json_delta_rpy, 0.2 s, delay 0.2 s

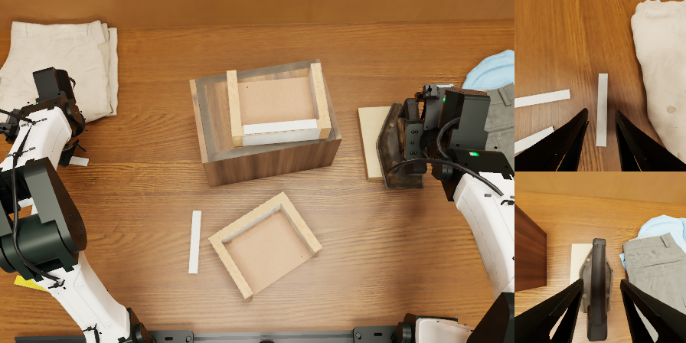R 383 -293 157, 63 -10 -77, -3 -99 10, 53. L 403 460 53, 9 54 -84, 98 -19 -1, 38. Camera 27 23 907, 35 0 -94, -2 -100 -1

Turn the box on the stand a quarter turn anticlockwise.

{"right": {"position": {"x": 5.4, "y": 44.0, "z": 29.0}, "rotation": {"roll": -0.1, "pitch": 3.7, "yaw": 0.5}, "grip": 0.57}, "left": {"grip": 0.40}}
